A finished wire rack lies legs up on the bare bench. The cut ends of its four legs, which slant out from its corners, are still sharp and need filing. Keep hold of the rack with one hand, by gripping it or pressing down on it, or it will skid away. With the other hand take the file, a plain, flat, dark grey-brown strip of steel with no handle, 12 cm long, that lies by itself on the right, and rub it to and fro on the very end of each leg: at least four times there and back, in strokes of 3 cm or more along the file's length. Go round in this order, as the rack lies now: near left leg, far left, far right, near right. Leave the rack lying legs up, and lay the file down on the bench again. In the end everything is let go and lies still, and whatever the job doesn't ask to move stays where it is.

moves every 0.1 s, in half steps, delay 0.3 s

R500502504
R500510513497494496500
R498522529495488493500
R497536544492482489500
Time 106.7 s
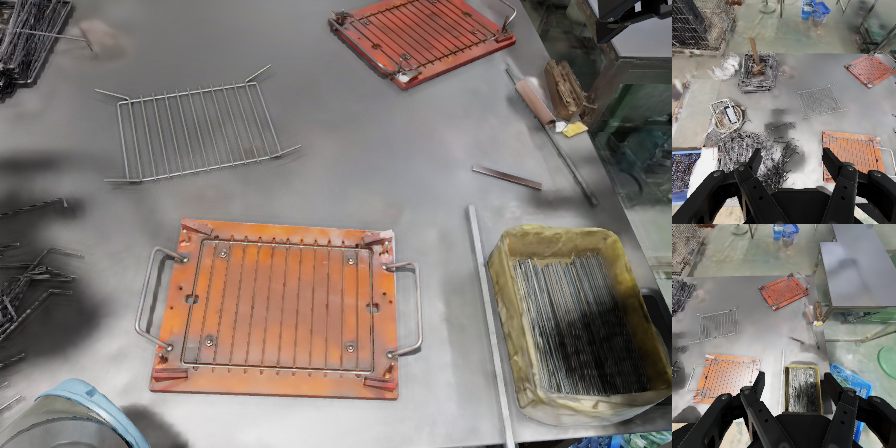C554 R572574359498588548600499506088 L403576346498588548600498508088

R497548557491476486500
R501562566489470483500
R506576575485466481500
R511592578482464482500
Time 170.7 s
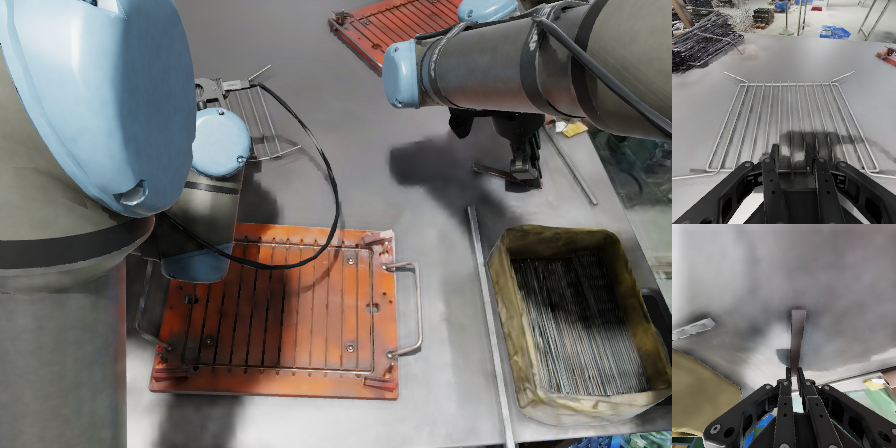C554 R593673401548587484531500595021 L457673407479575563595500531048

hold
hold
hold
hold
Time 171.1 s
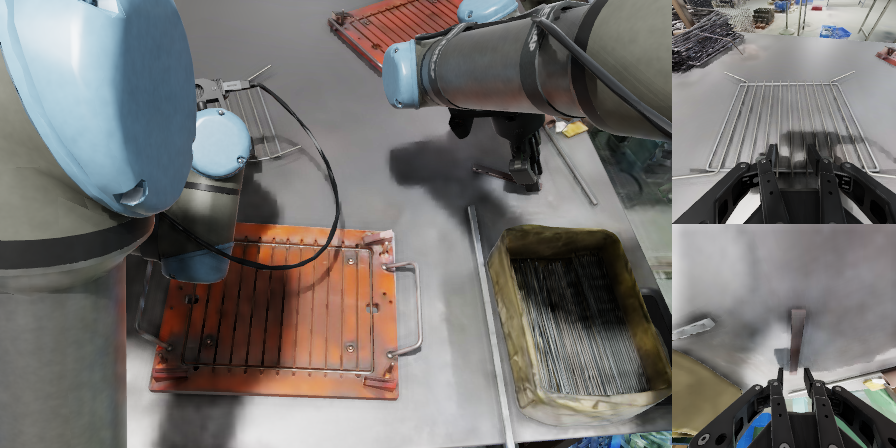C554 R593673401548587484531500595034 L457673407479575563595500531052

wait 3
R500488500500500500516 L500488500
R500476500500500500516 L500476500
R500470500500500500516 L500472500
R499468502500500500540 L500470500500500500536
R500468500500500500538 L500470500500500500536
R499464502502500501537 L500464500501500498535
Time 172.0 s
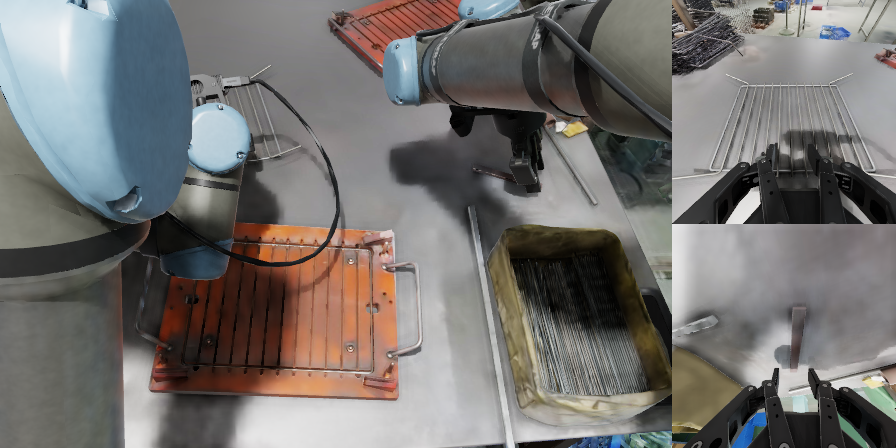C554 R593670401548586484531500595050 L457670407479575563595501531052

R499464502502500501526 L500466500501500498522
R499462502502500501513 L500464500500500500510
R500462500 L500466500
R500464500 L502464501
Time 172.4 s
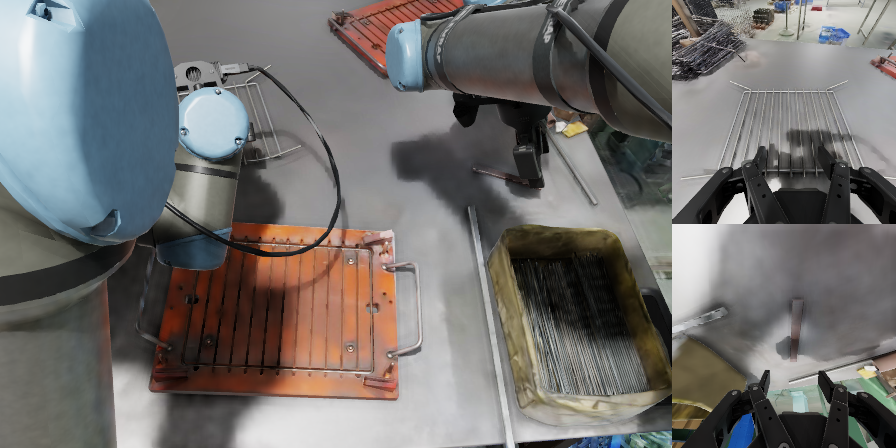C554 R593665401547587484531500595087 L457665407480575563595500530088

R499470502 L502470501
R499482502 L502482501
R499490502 L500494500
R499496502
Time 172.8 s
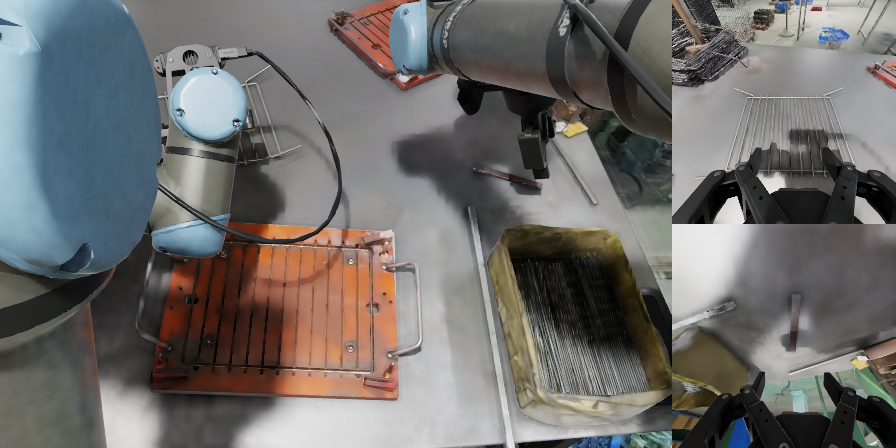C554 R593659401547587484531500595087 L457659407480575563595501530087

R499496502
hold
hold
hold
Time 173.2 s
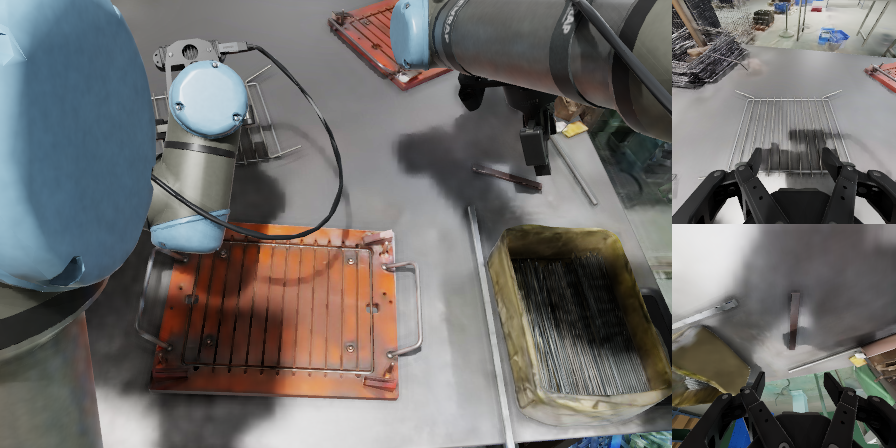C554 R593658401547587484531500595087 L457658407480575563595500530087

hold
hold
hold
hold
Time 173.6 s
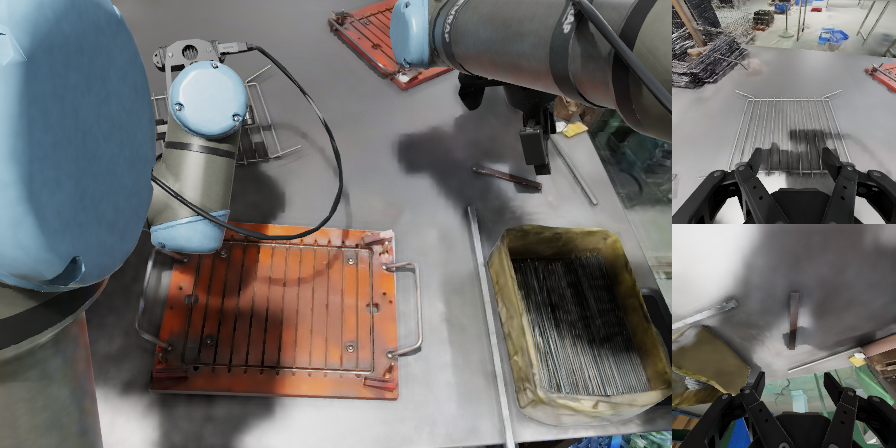C554 R593658401547587484531500595087 L457658407479575563595501530087

hold
hold
hold
hold
